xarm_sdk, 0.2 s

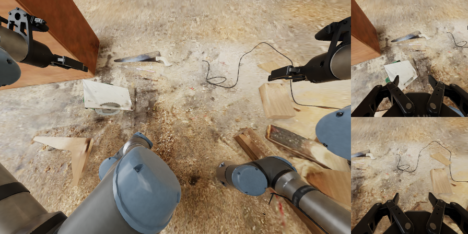R 374 -370 415, 46 0 -89, -1 -100 0, 87. L 401 448 410, 44 -7 -89, -15 -99 0, 87. Camera 68 5 765, 35 4 -93, 6 -100 -2
right.set_servo_cartesian([373.5, -369.6, 415.2, -179.8, -27.4, -1.0])
right.set_gripper_position(843)
left.set_servo_cartesian([401.5, 448.1, 410.2, -180.0, -26.5, -8.4])
left.set_gripper_position(847)

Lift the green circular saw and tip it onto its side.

right.set_gripper_position(850)
left.set_servo_cartesian([411.8, 563.2, 369.1, -180.7, -25.6, -17.5])
